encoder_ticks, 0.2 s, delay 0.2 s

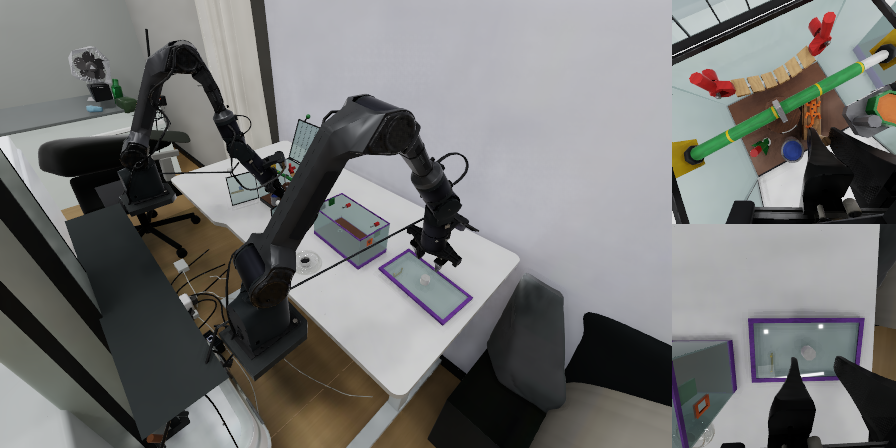R joints -15 127 -72 16 26 -22, 420 -378 93, 23 6 -97, -7 -99 -8, 47. L joints -18 122 -40 8 -19 -1, 349 163 80, 47 -24 -85, -45 -89 0, 20. Camera -149 -625 653, 55 57 -61, 72 -69 0
1879,3498,1234,2229,2347,1799,47,1844,3434,1595,2138,1827,2041,20

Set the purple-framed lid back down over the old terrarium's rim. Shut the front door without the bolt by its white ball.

1880,3503,1235,2230,2340,1796,48,1844,3424,1603,2141,1829,2036,19
